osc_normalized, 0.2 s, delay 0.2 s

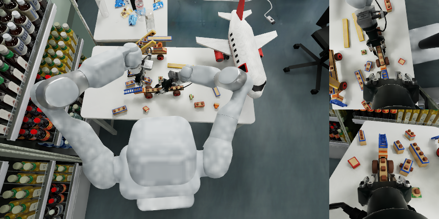R 509 15 43, -2 70 -71, 100 3 0, 41. L 476 78 235, 3 -4 -100, -98 22 -4, 41. Camera -27 -25 1216, 32 -1 -95, -6 -100 -1

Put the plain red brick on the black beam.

[0.002, -0.056, 0.060, 0.000, 0.000, 0.000, 0.08, 0.000, 0.000, 0.000, 0.000, 0.000, 0.000, 0.08]
